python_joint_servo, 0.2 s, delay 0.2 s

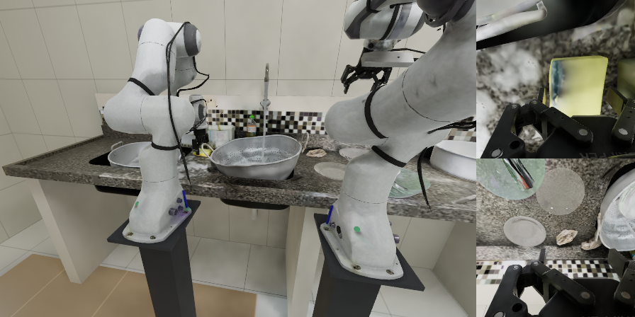R joints -4 -62 -7 -161 -2 125 -8, 345 -358 573, 46 1 -89, 0 100 1, 88. L joints 7 32 1 -119 -4 153 112, 591 387 197, 4 -1 -100, 98 -20 4, 88. Camera -538 -53 628, 91 17 -37, 18 -98 0
right.servo_j([-0.065, -1.089, -0.124, -2.805, -0.039, 2.188, -0.146])
right.gripper.move(0.088)
left.servo_j([0.124, 0.551, 0.017, -2.078, -0.065, 2.675, 1.950])
left.gripper.move(0.088)

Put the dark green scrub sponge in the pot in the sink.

left.servo_j([0.134, 0.553, 0.009, -2.084, -0.071, 2.691, 1.955])
